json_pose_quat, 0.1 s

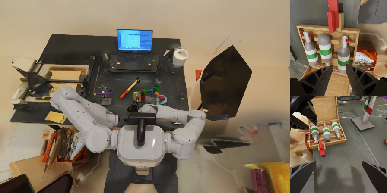R 300 141 97, 17 73 -67, 97 -23 -1, 85. L 245 315 65, 28 36 -89, -95 -1 -30, 34. Camera -198 -22 1261, 50 2 -86, 5 -100 1
{"right": {"position": [0.300, 0.141, 0.097], "rotation": [0.255, -0.717, -0.565, -0.319], "gripper": 0.085}, "left": {"position": [0.245, 0.315, 0.065], "rotation": [0.234, -0.710, 0.663, 0.024], "gripper": 0.034}}

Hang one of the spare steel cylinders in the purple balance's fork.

{"right": {"position": [0.299, 0.140, 0.097], "rotation": [0.253, -0.718, -0.565, -0.319], "gripper": 0.086}, "left": {"position": [0.234, 0.311, 0.058], "rotation": [0.241, -0.710, 0.662, 0.025]}}
